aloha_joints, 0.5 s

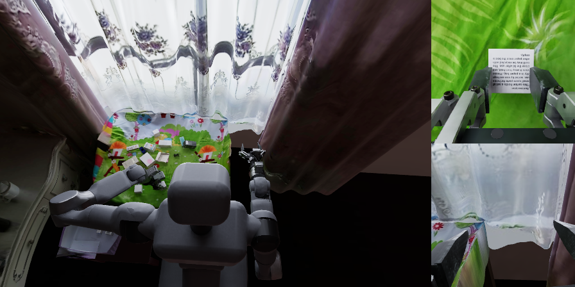R joints -76 78 33 115 10 -23 -3, 546 -224 387, 96 12 -25, 12 -99 2, 88. L joints 31 -19 39 -103 -32 31 25, 343 286 163, 17 -29 -94, -86 -51 0, 34. Camera -173 -36 1621, 50 1 -87, 6 -100 2
[0.544, -0.332, 0.684, -1.791, -0.566, 0.543, 0.433, 0.39, -1.326, 1.367, 0.569, 2.008, 0.178, -0.403, -0.047, 1.00]

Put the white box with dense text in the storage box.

[0.503, -0.251, 0.648, -1.895, -0.605, 0.602, 0.470, 0.00, -1.326, 1.367, 0.569, 2.008, 0.178, -0.403, -0.047, 1.00]
